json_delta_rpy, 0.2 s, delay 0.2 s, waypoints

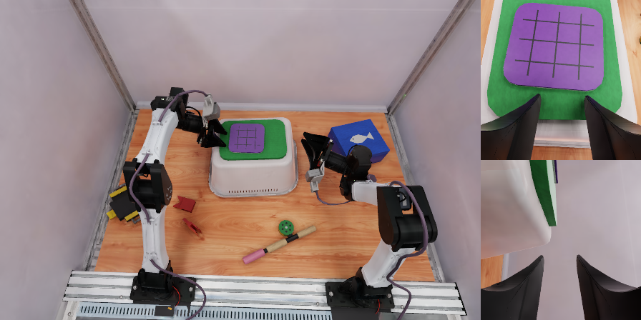R 456 -147 190, 46 89 0, 0 0 100, 36. L 457 133 194, 1 -93 -37, -100 -2 3, 48. Camera -89 48 970, 51 3 -86, 3 -100 -1

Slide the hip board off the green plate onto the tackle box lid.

{"right": {"position": {"x": -0.6, "y": 0.3, "z": 0.1}, "rotation": {"roll": -0.2, "pitch": 0.3, "yaw": 0.0}, "grip": 0.41}, "left": {"position": {"x": 3.4, "y": 1.3, "z": -8.1}, "rotation": {"roll": 0.0, "pitch": -2.4, "yaw": 0.5}, "grip": 0.56}}
